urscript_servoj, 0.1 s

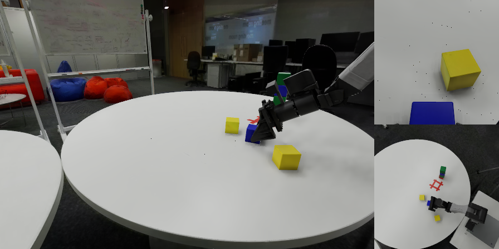R joints 11 103 41 30 -10 -6, 418 108 25, 79 33 -52, 38 -92 -1, 74. Camera 151 660 303, 69 -61 -39, -66 -75 -1
servoj([0.1955, 1.7911, 0.7227, 0.5185, -0.1725, -0.0968])
rq_move(0)

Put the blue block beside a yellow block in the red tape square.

servoj([0.1977, 1.7920, 0.7217, 0.5118, -0.1701, -0.0980])
rq_move(134)
